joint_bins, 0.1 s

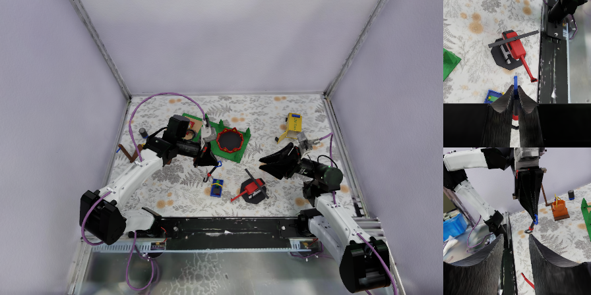R joints 8 45 16 65 -64 55, 157 -117 307, 21 94 26, 92 -11 -36, 34. L joints -28 74 60 -32 56 19, 198 46 232, -4 -91 -41, -95 -10 30, 4. Camera -170 14 965, 51 2 -86, 0 -100 -2

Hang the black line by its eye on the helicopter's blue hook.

128 128 128 128 128 128 100 126 128 125 153 129 107 0
